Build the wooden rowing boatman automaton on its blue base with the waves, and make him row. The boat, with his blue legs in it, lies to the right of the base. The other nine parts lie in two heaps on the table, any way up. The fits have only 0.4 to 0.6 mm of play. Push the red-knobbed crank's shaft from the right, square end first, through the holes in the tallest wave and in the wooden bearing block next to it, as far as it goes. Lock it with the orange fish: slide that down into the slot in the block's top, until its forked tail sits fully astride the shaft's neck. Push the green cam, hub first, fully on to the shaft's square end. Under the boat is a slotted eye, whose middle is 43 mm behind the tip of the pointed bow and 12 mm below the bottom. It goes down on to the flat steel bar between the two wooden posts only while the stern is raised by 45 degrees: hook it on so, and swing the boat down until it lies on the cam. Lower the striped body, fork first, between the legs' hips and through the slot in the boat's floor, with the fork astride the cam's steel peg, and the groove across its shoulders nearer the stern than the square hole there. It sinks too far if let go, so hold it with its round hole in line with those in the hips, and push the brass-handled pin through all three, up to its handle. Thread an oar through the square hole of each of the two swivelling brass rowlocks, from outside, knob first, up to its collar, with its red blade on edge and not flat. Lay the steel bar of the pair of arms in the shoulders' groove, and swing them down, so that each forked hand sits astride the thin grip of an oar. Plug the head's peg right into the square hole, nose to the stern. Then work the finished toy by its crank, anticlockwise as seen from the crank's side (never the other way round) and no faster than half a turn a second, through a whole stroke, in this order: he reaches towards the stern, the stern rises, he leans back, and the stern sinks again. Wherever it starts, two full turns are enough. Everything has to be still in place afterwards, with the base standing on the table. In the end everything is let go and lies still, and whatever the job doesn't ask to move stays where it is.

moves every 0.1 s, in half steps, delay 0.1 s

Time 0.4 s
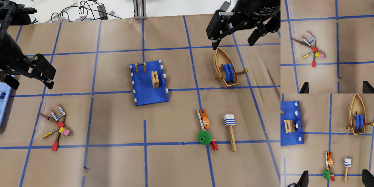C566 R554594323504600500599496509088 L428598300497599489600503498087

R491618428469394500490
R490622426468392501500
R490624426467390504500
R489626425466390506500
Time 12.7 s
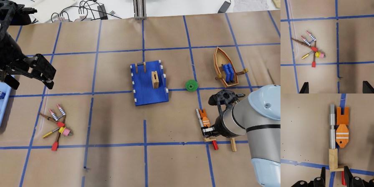C566 R558664281492600497599509513034 L428598300497599489600503498087

R499548503489498513500
R496556500492500510500
R493554500496500505500
R492552495
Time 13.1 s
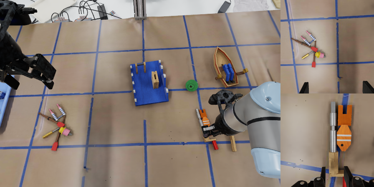C566 R558669281486599492598515513034 L428598300497599489600503498087

R493544497
R493536497
R495524499
R496514498
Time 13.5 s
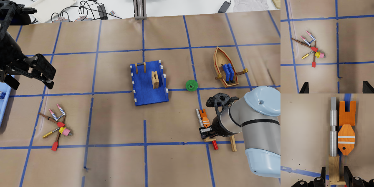C566 R557675281486599491598516513034 L428598300497599489600503498087

R497508499500500500466
R497504499500500500466
R497502499500500500466
hold
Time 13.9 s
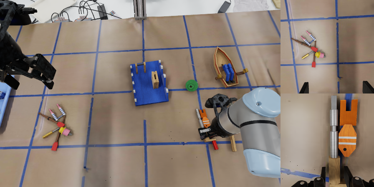C566 R557676281486599491598516513027 L428598300497599489600503498087

R499500498500500500480
R499500498500500500482
R499500498500500500482
R499500498500500500482
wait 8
R500472500 L525516503506502506500
R500442500 L551534507512502512500
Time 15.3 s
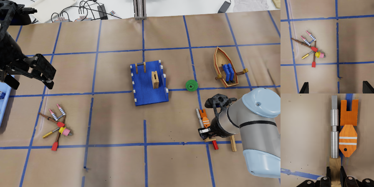C566 R557676281486599491598515513018 L428598300497599489600503498087

R499424540497474502490 L592560512523504519460
R499414580492448502490 L624580516532504525460
R500424619487422506490 L650596519540504527460
R501436647483402506490 L667606520547504527490
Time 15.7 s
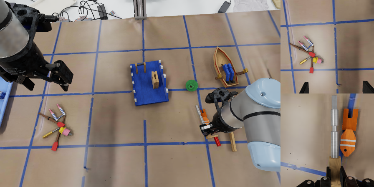C566 R557669284486598489596516522018 L437604302490599497599510497081

R499452664480392510490 L677612521552504524460
R498464674479386512490 L681614521555502521468
R498474677477384516490 L683614520559502516481
R499482679476384519490 L683614520558500511481
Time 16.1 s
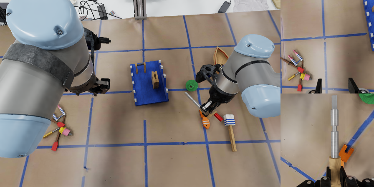C566 R557662303490597476578522558018 L457617305479596518598521499042

R499492679474384523490 L685614519561500505491
R499498679473384526490 L685614519561500500500
R499508679471386529490 L685614519561498493500
R499514679469386530490 L685614519563498488500
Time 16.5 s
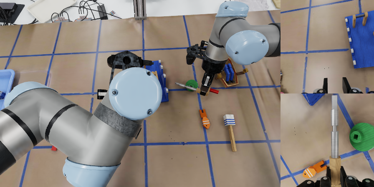C566 R557661325497593463540535585018 L480630308476588541597524504028

R479518646473406528490 L685614519561498481500
R459520614477424523490 L685614519561498477500
R461516571484450517490 L679614517559498474500
R468510540490470511490 L675610518556500468500
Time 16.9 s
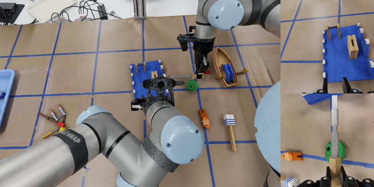C566 R555663343504588453499548588018 L502644311481576562598516510028

R482506520496484505490 L636602532544500473500
R492502510497494502490 L597594544531500479500
R496500505 L557570540519500486500
L530546531510500494500
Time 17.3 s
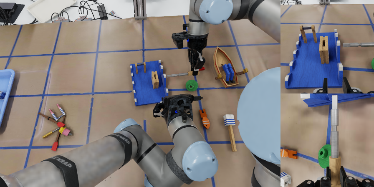C566 R552664347506587450490550586018 L519656315489564576599503512028

L515526517505500497500
L506514510
L503506505
L501504502
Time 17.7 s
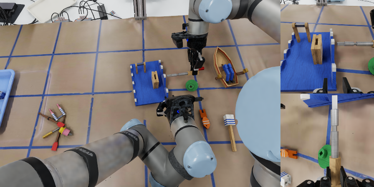C566 R552664347506586450489551586018 L522660318490562578599500512028

hold
hold
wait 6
L498512515500500500492
L496524533500500500492
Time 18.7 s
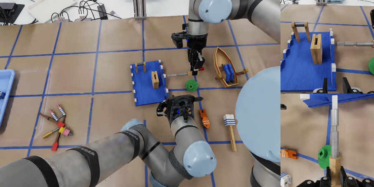C566 R552664347506586450490551586018 L522661318490562578599500513028

L496534547500500500492
L496542554
L496540551
L496538547
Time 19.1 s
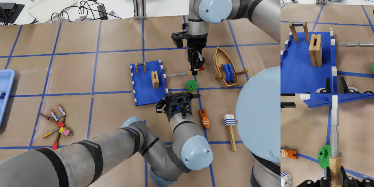C566 R552664347506586450490550586018 L522664322490562578599500513020

L495530538
L496524533
L497516523
L499512514
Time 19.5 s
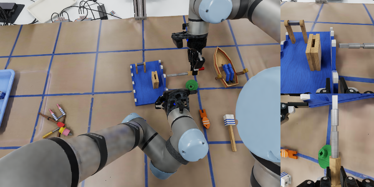C566 R552664347506586450490550586018 L521668327490562578599500513020

L500506507500500500480
L500504504500500500480
L501502502500500500480
hold
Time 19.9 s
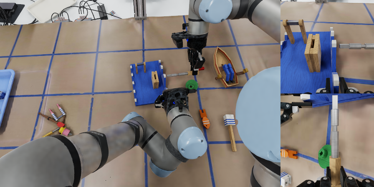C566 R552664347506586450490550586018 L521669328490562578599500513014

L501502502500500500491
L501502502500500500491
L500502500500500500491
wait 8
R498500501501498497490
R497498502500496496490
R491498501
R488500500
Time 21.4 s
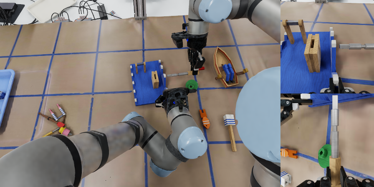C566 R552663347507586450489550586018 L521669328490562578599500513009

R487502498
R487502498
R487502498
R487502498
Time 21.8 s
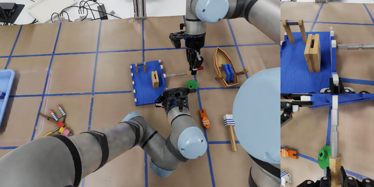C566 R551663347508586450489551586018 L521669328490562578599500513009

R487502498
R486502497
R485502498
R484502496
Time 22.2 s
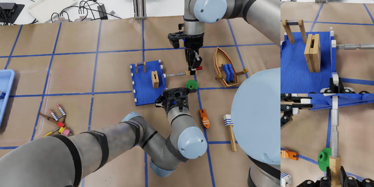C566 R549663347508586450489551586018 L521669328490562578599500513009

R479502496
R476502496
R479502496
R482502497
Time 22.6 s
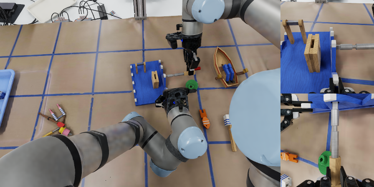C566 R547663347508586450489551586018 L521669328490562578599500513009

R485502498
R486500497
R486500497
R487500498
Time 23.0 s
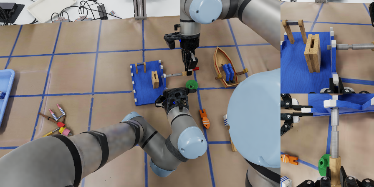C566 R545663347508586450489551586018 L521669328490562578599500513009

R486502497
R485502498
R482502497
R479502496
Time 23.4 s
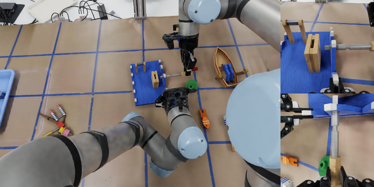C566 R544663346508586450489551586018 L521669328490562578599500513009

R476502496
R472502496
R469502495
R466502495
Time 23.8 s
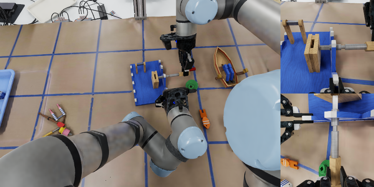C566 R541663346508586450489551586018 L521669328490562578599500513009

R474502495
R477502497
R482502497
R485502498
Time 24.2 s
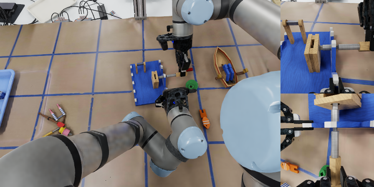C566 R538663346508586450489551586018 L521669328490562578599500513009

R485502498
R486502497
R486502497
R486502497
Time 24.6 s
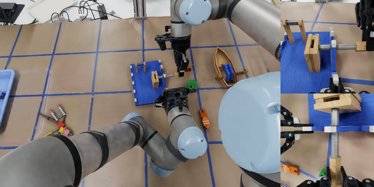C566 R537663345508586450489551586018 L521669328490562578599500513009

R486502497
R485502498
R482502497
R477502497
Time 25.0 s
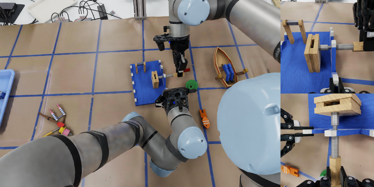C566 R535663345508586450489551586018 L521669328490562578599500513009

R472502496
R469502495
R466502495
R475502497
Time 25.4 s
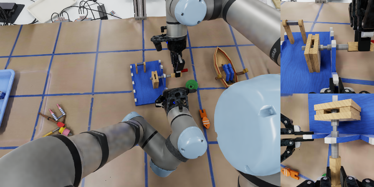C566 R533663345508586450489551586018 L521669328490562578599500513009

R474502495
R475502497
R476500496
R479500496
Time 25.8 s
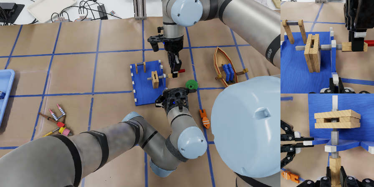C566 R530663344508586450489551586018 L521669328490562578599500513009

R482500497
R485502498
R485502498
R485502498
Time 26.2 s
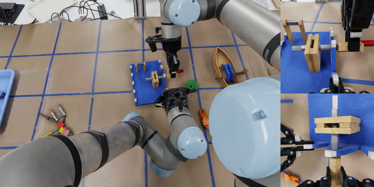C566 R528663344509586450489551585018 L521669328490562578599500513009

R489502497
R492500498
R495500499
R497500499
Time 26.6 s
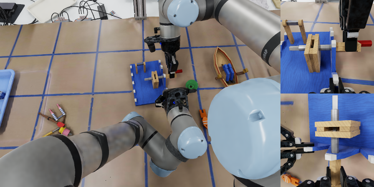C566 R527663344508586450489551585018 L521669328490562578599500513009

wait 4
R497502499498500501514
R497502499498500501511
R497502499498500501511
R497502499501500502511
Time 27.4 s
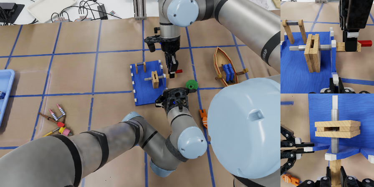C566 R527663344508586450489551585021 L521669328490562578599500513009

R497500499500500500505
R499502498
R499500498
hold
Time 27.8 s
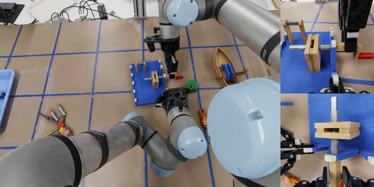C566 R526664344508586450489551585029 L521669328490562578599500513009

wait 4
R499474514
R499450529
R542432514508512498500
R587426496515524493500
R631430462526542489513
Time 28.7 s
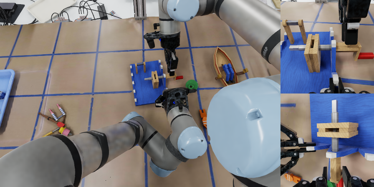C566 R527659346508586450490550586029 L521669328490562578599500513009

R659434438534556486513
R670446410542570484513
R674454394546580484513
R664466377550590486500
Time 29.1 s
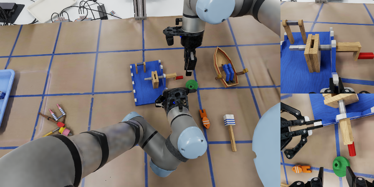C566 R544651340503592460511539591042 L521669328490562578599500513009

R651474368553598487500
R627486362553602491500
R605494361555606495500
R575506361556606499500
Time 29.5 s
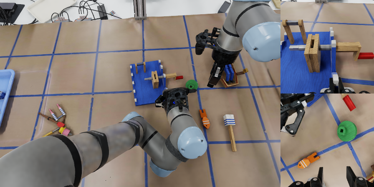C566 R563647325497598481549518586042 L521669328490562578599500513009

R551516361555606502500
R522528360554606507500
R499536360554606512500
R466550364552602515500
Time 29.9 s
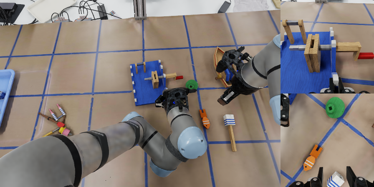C566 R570649308494600506581501558042 L521669328490562578599500513009

R438560371550596517500
R435576408539572514500
R440586443528550511500
R461568470516530507500
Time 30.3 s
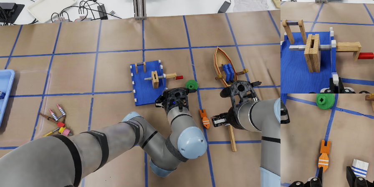C566 R565656294495596529597498522042 L521669328490562578599500513009

R476548487508516505500
R487528494504508502500
R493514497
R497508499
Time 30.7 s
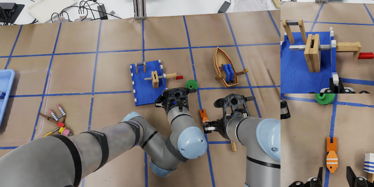C566 R561662291496594534599500513042 L521669328490562578599500513009

R500504500
hold
hold
hold
